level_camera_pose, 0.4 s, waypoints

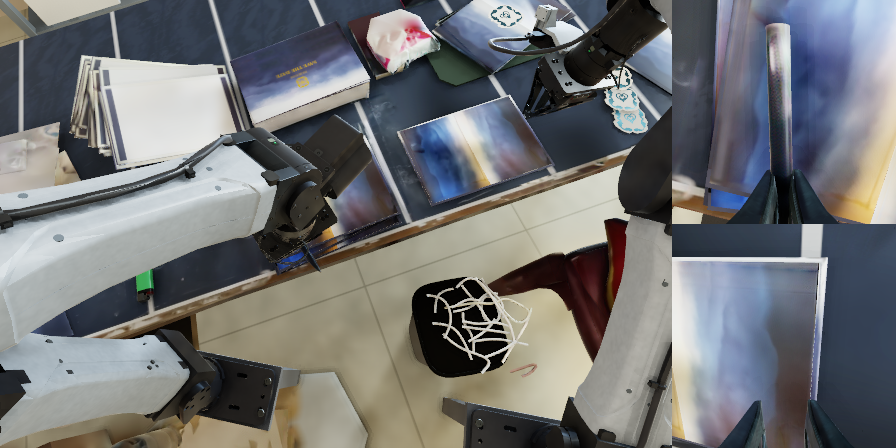R 274 513 387, -31 95 2, 90 28 33, 22. L -112 513 195, -20 95 22, 84 5 55, 9. Camera 562, -8 93 36, 100 9 0
R568628347469595502590528533022 L472628299480595522584505555009

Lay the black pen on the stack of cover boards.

R568628347469595502590528533021 L477613333496595530599501510003
